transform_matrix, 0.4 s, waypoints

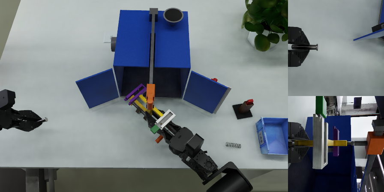R 491 -2 100, 71 71 -5, 71 -71 0, 12. L 465 401 79, 23 -40 -89, -96 -26 -13, 11. Camera 159 4 871, 46 2 -89, 1 -100 -1
right matrix: 0.037 0.707 0.706 0.491 0.037 -0.707 0.706 -0.002 0.999 0.000 -0.052 0.100; gripper: 0.012
left matrix: 0.182 -0.957 0.226 0.465 -0.878 -0.262 -0.400 0.401 0.442 -0.126 -0.888 0.079; gripper: 0.011

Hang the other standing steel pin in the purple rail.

right matrix: 0.037 0.709 0.704 0.491 0.037 -0.705 0.708 -0.002 0.999 -0.001 -0.052 0.100; gripper: 0.000
left matrix: -0.033 -0.935 0.353 0.466 -0.672 -0.241 -0.701 0.301 0.740 -0.260 -0.620 0.099; gripper: 0.000
